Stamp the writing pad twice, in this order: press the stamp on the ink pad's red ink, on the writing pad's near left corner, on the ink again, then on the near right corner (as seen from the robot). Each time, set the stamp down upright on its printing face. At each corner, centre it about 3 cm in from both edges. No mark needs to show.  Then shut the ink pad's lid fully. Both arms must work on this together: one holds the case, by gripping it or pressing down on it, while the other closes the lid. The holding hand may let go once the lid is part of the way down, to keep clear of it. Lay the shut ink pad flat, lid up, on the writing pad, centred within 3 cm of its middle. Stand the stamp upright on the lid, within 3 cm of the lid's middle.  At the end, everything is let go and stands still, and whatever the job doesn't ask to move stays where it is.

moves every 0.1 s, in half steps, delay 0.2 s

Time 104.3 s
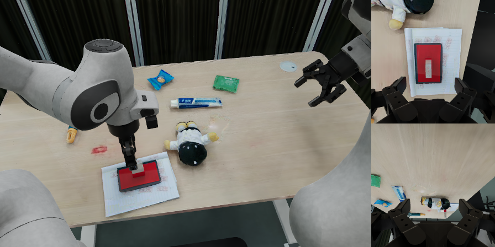C548 R589647411431571485521500402085e581532339 L462654359501600495524495403085e420520279

L494482511510494503500
L492492513509494505500
L492494513509496507500
L492494511509496507500
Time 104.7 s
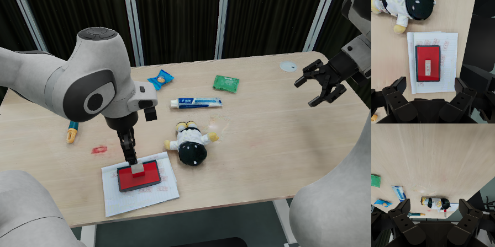C548 R589647411431571485521500402085e581532339 L463649359503600496525495403085e415522273

L495494509507496505500
L497496508506496503500
L499498504
hold
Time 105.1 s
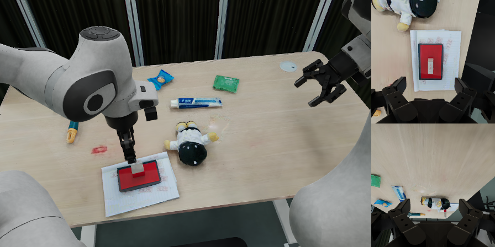C548 R589647411431571485521500402085e581532339 L462648360500600499526499403085e415522273

L504500501
L506502501
L504502499
L504502499
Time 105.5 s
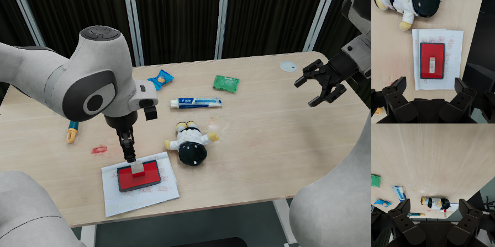C548 R589647411431571485521500402085e581532339 L461648361499600500527500404085e415522272

L503502496
L503502496
hold
hold
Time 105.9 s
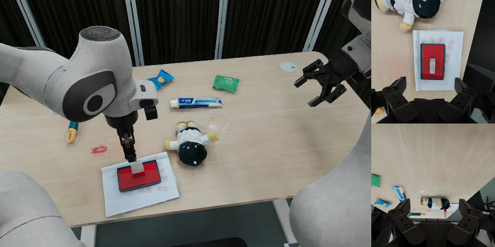C548 R589647411431571485521500402085e581532339 L462648361500600500527500404085e415522272

hold
hold
hold
hold
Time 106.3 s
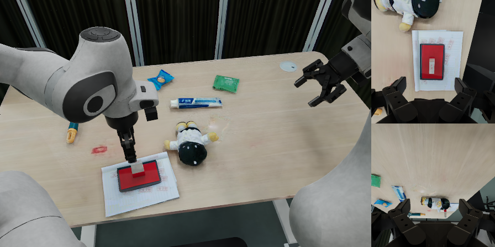C548 R589647411431571485521500402085e581532339 L462648361500600500527500404085e415522272

hold
hold
hold
hold
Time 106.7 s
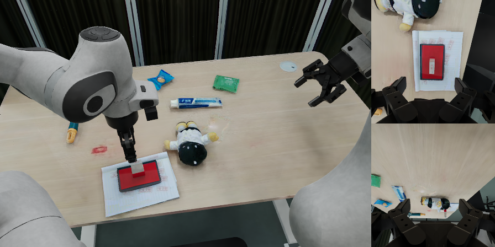C548 R589647411431571485521500402085e581532339 L462648361500600500527500404085e415522272

hold
hold
hold
hold
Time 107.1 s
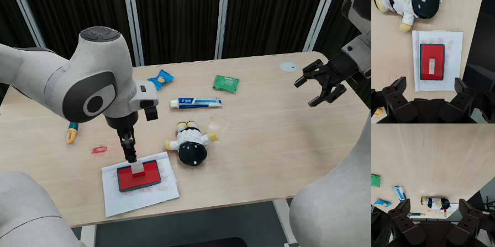C548 R589647411431571485521500402085e581532339 L462648361500600500527500404085e415522272

done
